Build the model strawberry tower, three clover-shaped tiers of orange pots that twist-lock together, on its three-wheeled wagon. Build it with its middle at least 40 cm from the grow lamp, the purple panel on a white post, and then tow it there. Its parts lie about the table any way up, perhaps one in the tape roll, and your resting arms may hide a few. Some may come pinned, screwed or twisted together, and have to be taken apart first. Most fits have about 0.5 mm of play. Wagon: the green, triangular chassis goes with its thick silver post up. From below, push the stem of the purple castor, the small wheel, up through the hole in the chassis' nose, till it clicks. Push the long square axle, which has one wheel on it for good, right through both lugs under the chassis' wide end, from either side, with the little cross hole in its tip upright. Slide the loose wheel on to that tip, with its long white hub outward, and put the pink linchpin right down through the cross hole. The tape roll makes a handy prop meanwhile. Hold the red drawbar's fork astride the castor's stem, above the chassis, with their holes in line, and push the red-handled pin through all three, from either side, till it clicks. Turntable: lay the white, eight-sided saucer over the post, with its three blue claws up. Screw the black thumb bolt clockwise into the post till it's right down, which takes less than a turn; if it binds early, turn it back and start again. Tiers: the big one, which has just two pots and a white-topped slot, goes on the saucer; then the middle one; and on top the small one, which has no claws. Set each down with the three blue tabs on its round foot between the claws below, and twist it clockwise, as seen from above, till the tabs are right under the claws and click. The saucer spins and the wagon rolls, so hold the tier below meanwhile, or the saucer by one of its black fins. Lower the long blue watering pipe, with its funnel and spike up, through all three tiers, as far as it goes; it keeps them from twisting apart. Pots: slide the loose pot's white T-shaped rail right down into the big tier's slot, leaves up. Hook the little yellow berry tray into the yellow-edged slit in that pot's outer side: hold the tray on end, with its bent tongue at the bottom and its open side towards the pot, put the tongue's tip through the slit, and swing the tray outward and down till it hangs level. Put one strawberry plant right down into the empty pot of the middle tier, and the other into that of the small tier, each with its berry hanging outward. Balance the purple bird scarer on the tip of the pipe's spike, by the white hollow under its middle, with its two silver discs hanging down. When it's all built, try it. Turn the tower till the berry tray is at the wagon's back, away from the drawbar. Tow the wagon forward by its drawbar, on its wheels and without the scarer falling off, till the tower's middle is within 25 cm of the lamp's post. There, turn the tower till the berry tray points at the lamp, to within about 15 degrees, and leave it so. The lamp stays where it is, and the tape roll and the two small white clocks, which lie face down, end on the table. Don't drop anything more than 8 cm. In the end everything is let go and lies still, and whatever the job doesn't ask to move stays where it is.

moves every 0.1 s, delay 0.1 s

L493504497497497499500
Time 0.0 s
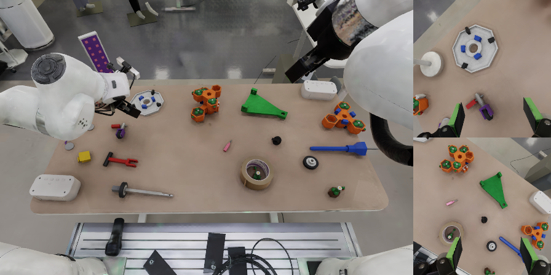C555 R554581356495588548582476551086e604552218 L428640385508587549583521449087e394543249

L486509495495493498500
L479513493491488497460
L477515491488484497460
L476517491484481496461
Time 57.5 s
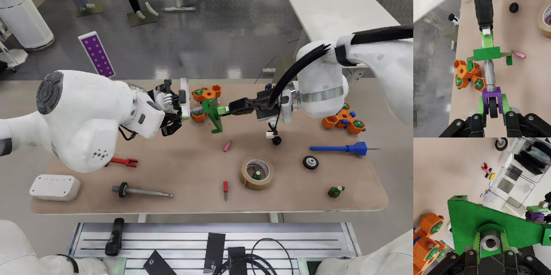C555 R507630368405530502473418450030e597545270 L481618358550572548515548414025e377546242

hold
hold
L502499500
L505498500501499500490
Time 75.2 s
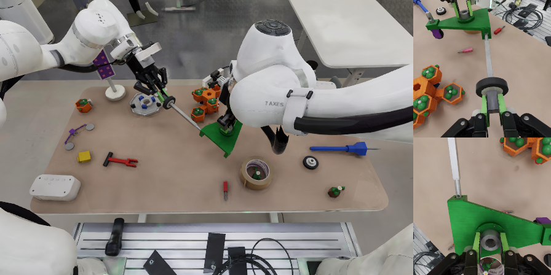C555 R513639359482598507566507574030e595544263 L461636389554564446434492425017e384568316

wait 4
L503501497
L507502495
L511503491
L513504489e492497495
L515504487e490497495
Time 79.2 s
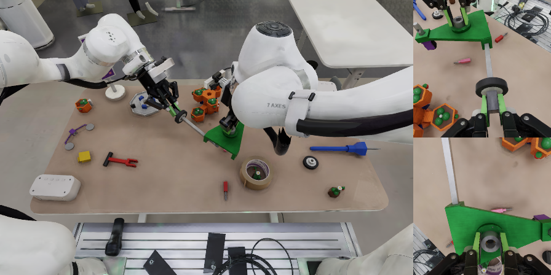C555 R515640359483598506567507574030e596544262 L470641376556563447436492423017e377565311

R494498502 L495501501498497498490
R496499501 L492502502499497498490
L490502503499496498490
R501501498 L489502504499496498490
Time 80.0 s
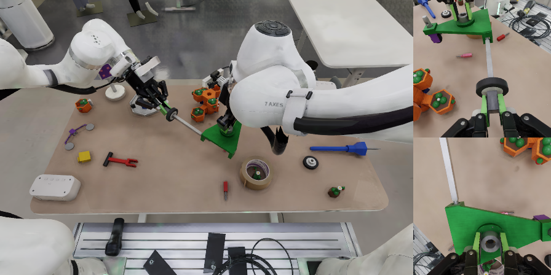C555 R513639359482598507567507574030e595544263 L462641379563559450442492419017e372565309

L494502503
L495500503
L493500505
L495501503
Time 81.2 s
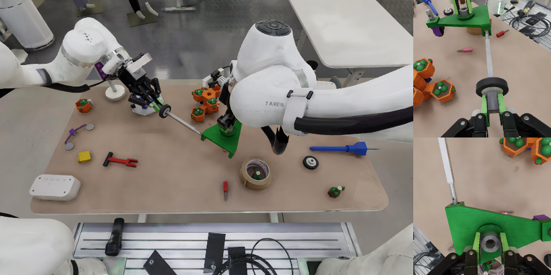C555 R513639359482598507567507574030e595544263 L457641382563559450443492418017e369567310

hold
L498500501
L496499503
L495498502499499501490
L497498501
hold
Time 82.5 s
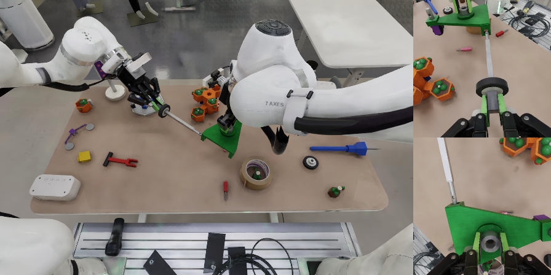C555 R513639359482598507567507574030e595544263 L456641382563559450444490418017e370567310

L505500496
L505500497
L502501498
hold
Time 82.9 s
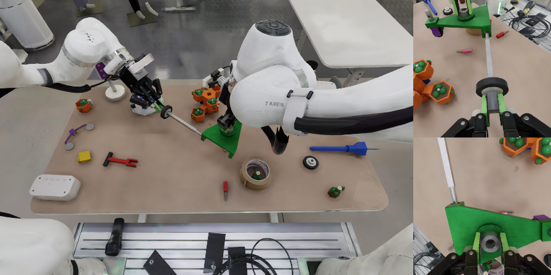C555 R513639359482598507567507574030e595544263 L458641381563559450444490418017e370566310

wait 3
L504500498
L508501495
L513501492
L514502490
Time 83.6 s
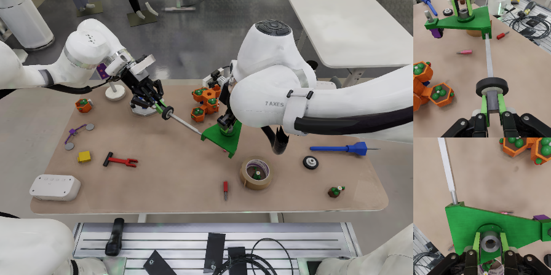C555 R513639359482598507567507574030e595544263 L460641380563559450444491418017e371566309

L515502490
L515502490
L516501490
L516501489
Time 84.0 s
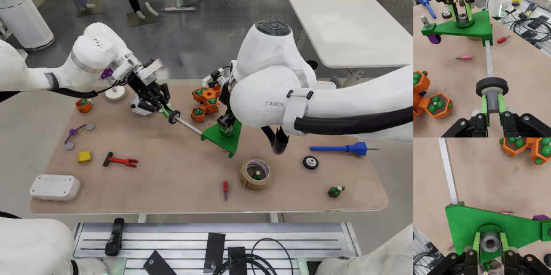C555 R513639359482598507567507574030e595544263 L467642375563559450444491418017e372564308

L515502489e499499498
L513502491e498500499
L509501494
L507501496
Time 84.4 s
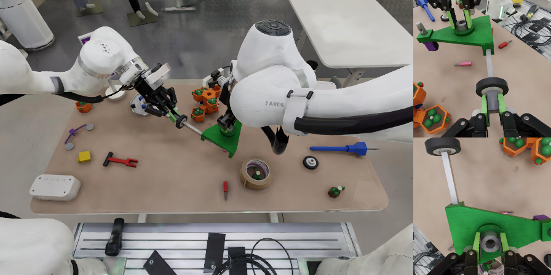C555 R513639359482598507567507574030e595544263 L472643371563559450444491418017e373563307

L507501496
L507501496
L506500497
L506500496
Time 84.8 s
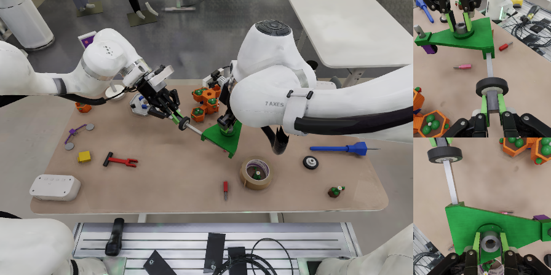C555 R513639359482598507567507574030e595544263 L474643370563559450444491418017e373562307

L506500496
L505501497
L503500499
hold
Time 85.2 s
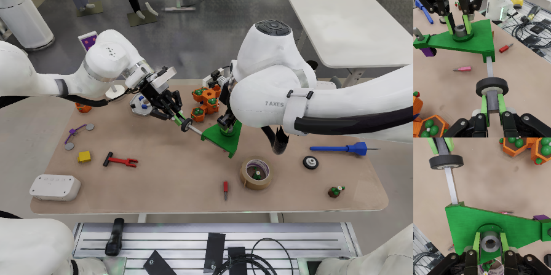C555 R513639359482598507567507574030e595544263 L476643368563559450444491418017e374562306

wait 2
L503500498
L505500497
L507501496
L507501496
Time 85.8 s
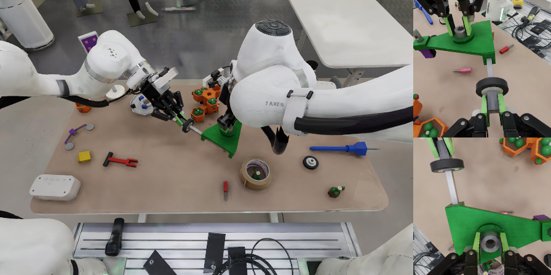C555 R513639359482598507567507574030e595544263 L478643367563559450444490418017e375562306

L505501496
L505500497
L505500496
L503500498
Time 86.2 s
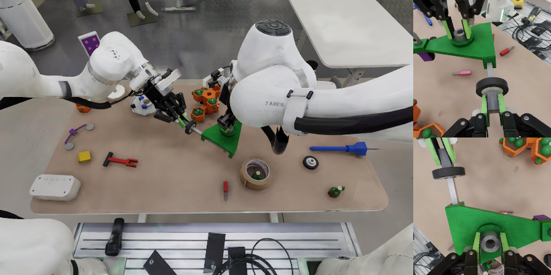C555 R513639359482598507567507574030e595544263 L480644366563559450444490418017e375561306

hold
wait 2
L503500498
L506501496
L511502493
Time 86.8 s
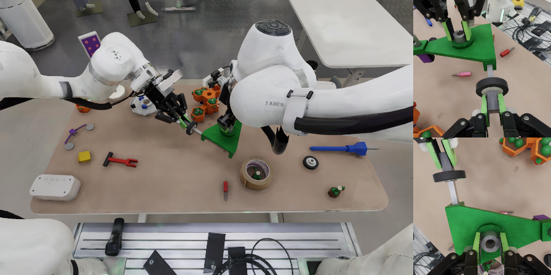C555 R513639359482598507567507574030e595544263 L481644365563559450444490418017e376561306

L513502492
L510501494
L507501495
L506501496
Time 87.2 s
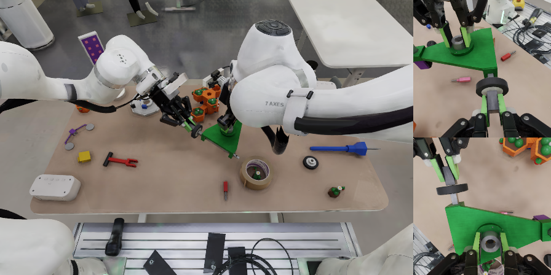C555 R513639359482598507567507574030e595544263 L485644362563559450444490418017e377561306

L507501495
L506500496
L506500496
L508500495
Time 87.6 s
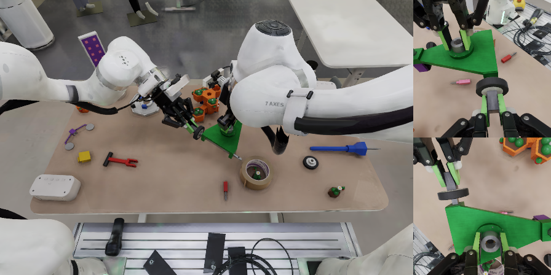C555 R514639359482598507567507574030e595544263 L486645361563559450444490418017e377560305

L508500495
L505500497
hold
hold
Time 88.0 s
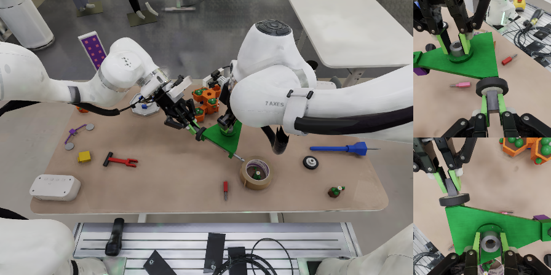C555 R513639359482598507567507574030e595544263 L488645360563559450444490418017e378560305

hold
L501500500500500500516
L501500500500500500516
L501500500500500500516
L500500500500500500509
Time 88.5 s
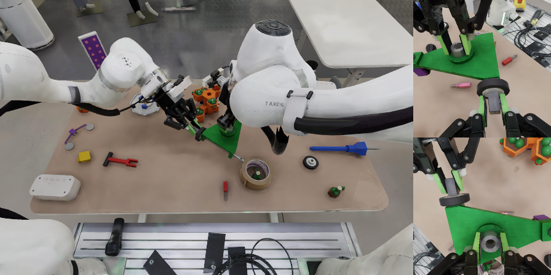C555 R513639359482598507567507574030e595544263 L489645360563559450444491418032e378560305

hold
hold
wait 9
R507489500
R514477500
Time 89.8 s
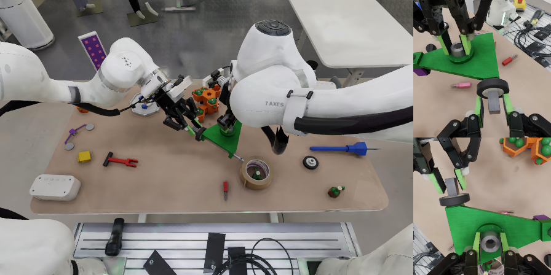C555 R514639359482598507567507574030e597544261 L488645360563559450444490418033e378560305

R525457499
R531448498
R534444499
R534444499
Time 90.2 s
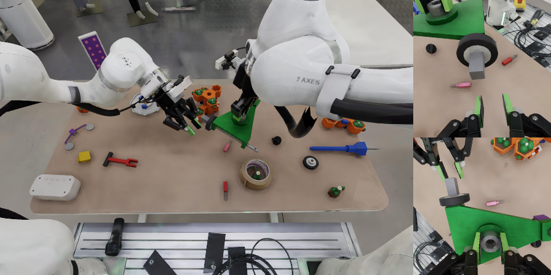C555 R526619359482598507567507574030e603544254 L488645360563559450444490418033e378560305

R536449500500504499490
R540453499500508499490
R546466500500515500490
R549475500500519500490
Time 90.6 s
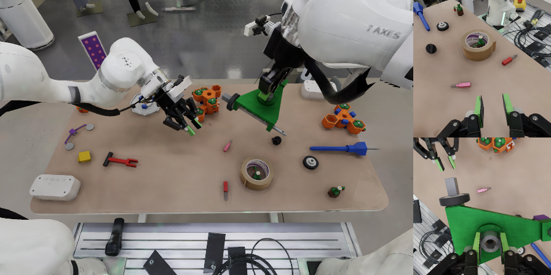C555 R542599359483598509576507565030e609545247 L488645360563559450444490418033e378560305

R551489500500522500490
R549496499500523500490
R548500500500523500490
R548500501501524500490
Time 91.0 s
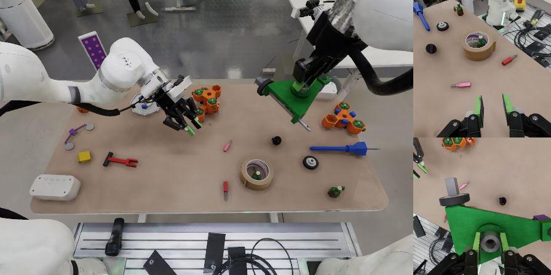C555 R564596359487598514593507536030e612546238 L488645360563559450444491418033e378560305

R549500500501524500490
R550501499500523500490
R550500500500522500490
R551500501500522500490
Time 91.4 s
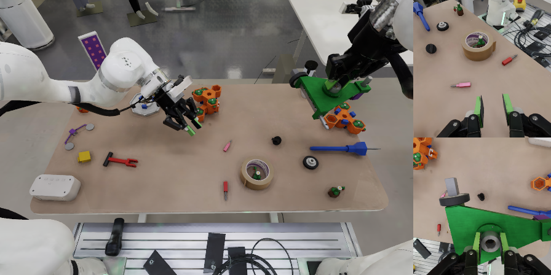C555 R585596359493598517600507502030e612548230 L488645360563559450444491418033e378560305

R554500500501520499490
R556501499501517499490
R560505499500510500490
R561509500500504501490
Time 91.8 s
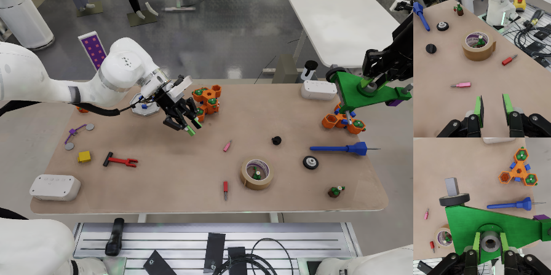C555 R609597358498598519597506478030e611549227 L488645360563559450444491418033e378560305

R560516500
R556520502
R544521502
R538519503
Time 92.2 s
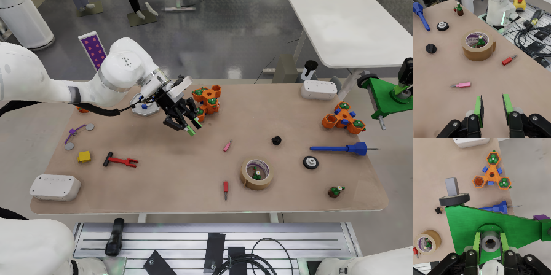C555 R632604357497598519597507477030e612549227 L488645360563559450444491418033e378560305

R526513502
R521511502
R510505502
R503502502
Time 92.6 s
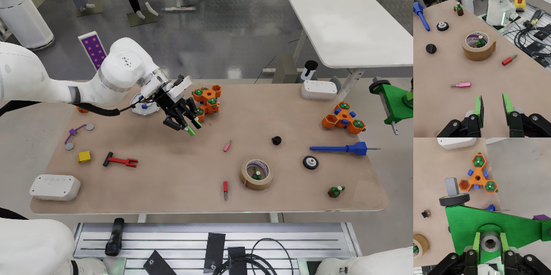C555 R642609357497598519597507477030e613549228 L488645360563559450444491418033e378560305

R498499502
R498499501
hold
hold
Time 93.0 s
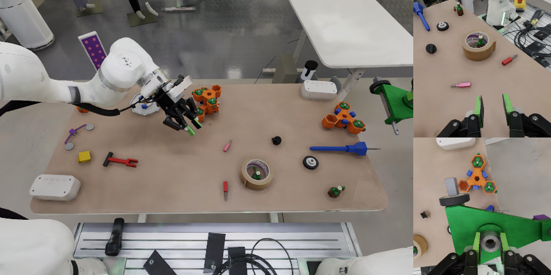C555 R641609357497598519597507477030e613549229 L488645360563559450444491418033e377560305

hold
L489491508
L479481516
L490467517504498500539
L511461511509497499539
L519468493513494500537
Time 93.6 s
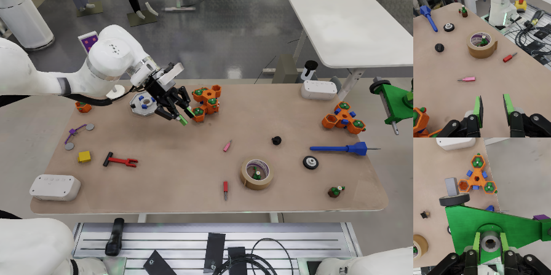C555 R641609357497598519597507477030e613549229 L486633366565561455446497416044e377557299

L507476482513493499528e510470447
L481493481511494499519e489480449
L476496488509496498510
L461499488511495499500
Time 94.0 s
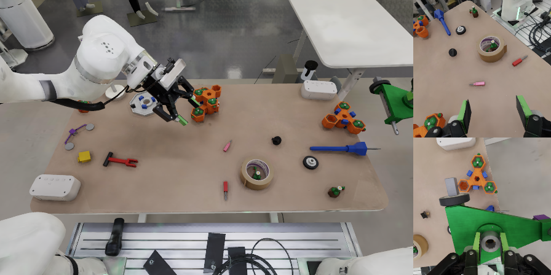C555 R641609357497598519597507477030e613549229 L483627361569566471453511413072e377549283

L499501486514495500500
L536501486516494500500
L569505490513495502500
L570505496511495502500
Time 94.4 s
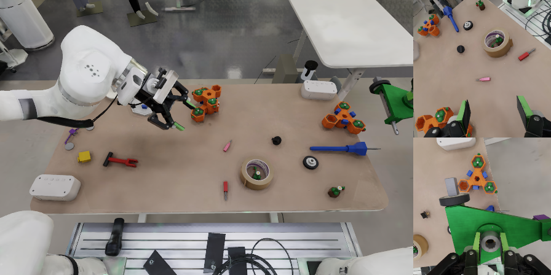C555 R641609357497598519597507477030e613549229 L493627356570570490458529414072e372548276

L562502499509496501500
L563500498508496501500
L566503497505497503500
L568502498502497503500
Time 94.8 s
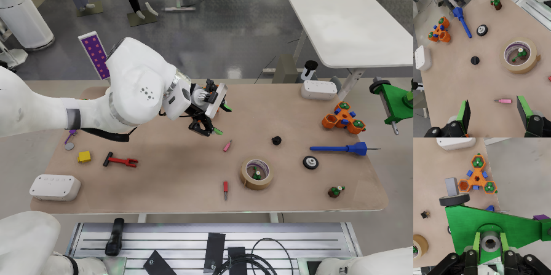C555 R641609357497598519597507477030e613549228 L519627353569573501462538416072e394546275

L566500500498497503500
L566500498496498502500
L565505498494498502500
L564510498492497501500
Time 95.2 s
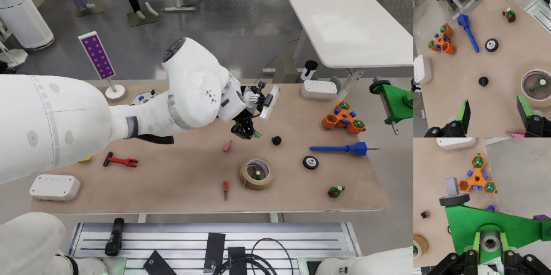C555 R641609357497598519597507477030e613549228 L546628351566575501464533413072e425550268

L557522498490496500500e556531505
L553531497488496499500e546533513
L543543496488495499500
L540549495488495499500
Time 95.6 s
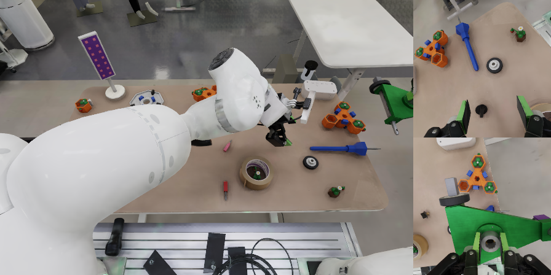C555 R641609357497598519597507477030e613549228 L567641349566575492469517406072e446563268

L536550494489495498500
L534546496489495497500
L529537498491496497500
L527532496493497498500e516527515
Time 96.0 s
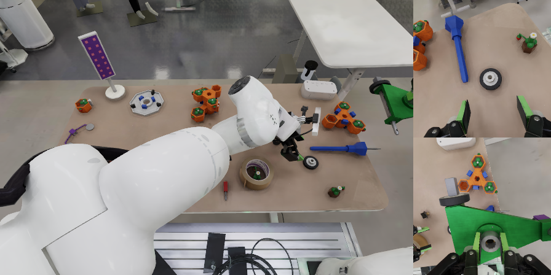C555 R641609357497598519597507477030e613549228 L579661346568572486477503403072e458576273

L523523496496498499500e511521512
L519518499
L510509500
L504504499
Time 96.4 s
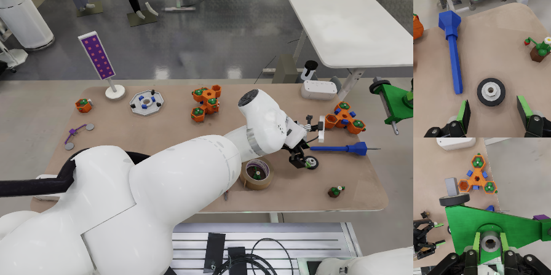C555 R641609357497598519597507477030e613549228 L587668344569571484478500402072e462582276

hold
hold
L500502499
hold
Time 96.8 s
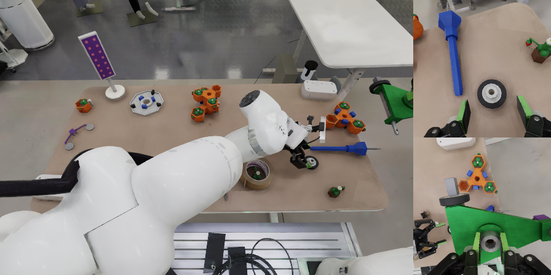C555 R641609357497598519597507477030e613549228 L587668344569571485478500402072e463584276

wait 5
L505506500500499500500
L510510500
L512511501500498500500
L510507501
L506504501
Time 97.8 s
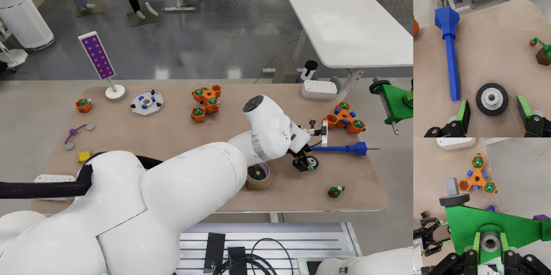C555 R641609357497598519597507477030e613549228 L590672344569571486480500402072e465588276

L506504500
L506505500
L507504500
L506504500
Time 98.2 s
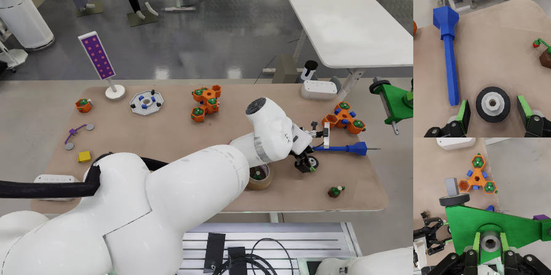C555 R641609357497598519597507477030e613549228 L592674344569571486480500402072e466590277

L505504500
L503502501
L502500501
L501499501
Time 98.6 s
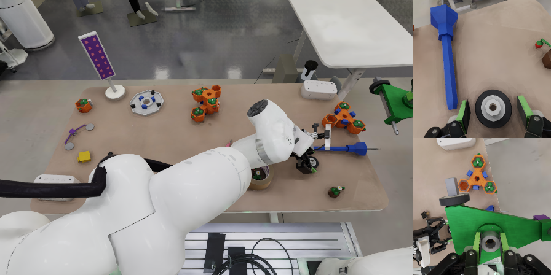C555 R641609357497598519597507477030e613549228 L593675343569571486480500402072e467591277

hold
hold
hold
L501499501500499500460
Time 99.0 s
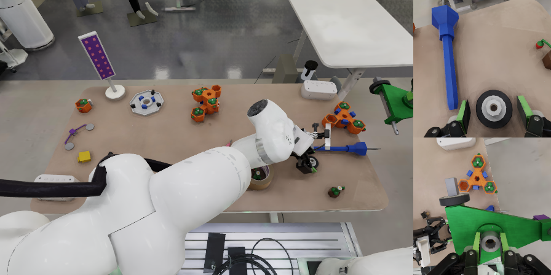C555 R641609357497598519597507477030e613549228 L593675344569571486480500402072e467591277

L500500500501499500460
L500500500501500500460
L499500499500500500460
L499500500500500500460
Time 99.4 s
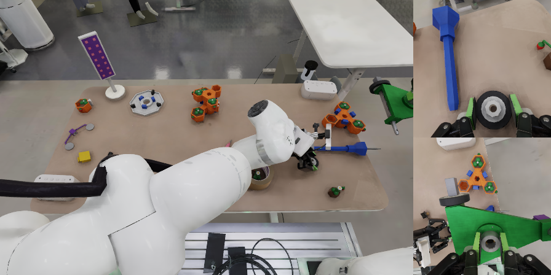C555 R641609357497598519597507477030e613549228 L593675344569571487481500402052e467591277

L499500500500500500460
L500500500500500500460
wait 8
L500485500
L500469500
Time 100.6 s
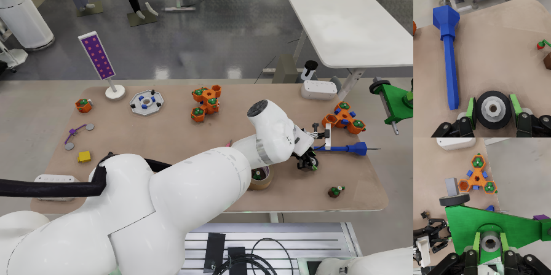C555 R641609357497598519597507477030e613549228 L593674344569571487481500402052e466589276

L487459500507506503490
L474463501513512506490
R489505504 L463474500517515507490
R478510508 L460480501519516507490
